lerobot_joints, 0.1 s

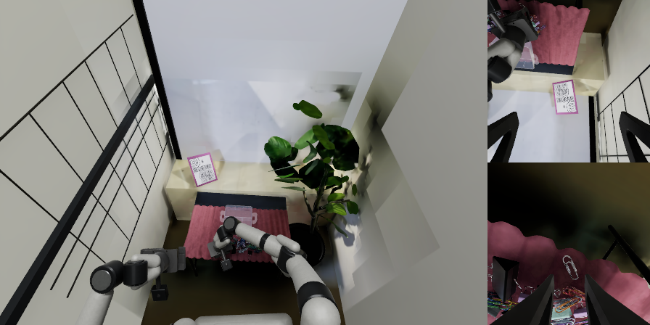R joints -46 -3 -65 -60 -65 -54 -63, 404 101 26, 0 -1 -100, -35 94 -1, 26. L joints 52 81 115 -136 25 -67 -91, 275 251 361, 56 -3 -83, 0 100 -4, 89. Camera -47 22 1173, 67 -3 -74, -3 -100 1
{"right_j1.pos": -46.3, "right_j2.pos": -2.9, "right_j3.pos": -64.6, "right_j4.pos": -59.5, "right_j5.pos": -65.2, "right_j6.pos": -54.1, "right_j7.pos": -63.2, "right_grip.pos": 29, "left_j1.pos": 51.7, "left_j2.pos": 80.8, "left_j3.pos": 114.6, "left_j4.pos": -136.4, "left_j5.pos": 24.6, "left_j6.pos": -67.3, "left_j7.pos": -90.8, "left_grip.pos": 99}

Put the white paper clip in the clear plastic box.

{"right_j1.pos": -45.5, "right_j2.pos": -3.0, "right_j3.pos": -64.5, "right_j4.pos": -59.4, "right_j5.pos": -66.7, "right_j6.pos": -54.0, "right_j7.pos": -61.7, "right_grip.pos": 29, "left_j1.pos": 51.7, "left_j2.pos": 80.8, "left_j3.pos": 114.6, "left_j4.pos": -136.4, "left_j5.pos": 24.6, "left_j6.pos": -67.3, "left_j7.pos": -90.8, "left_grip.pos": 99}
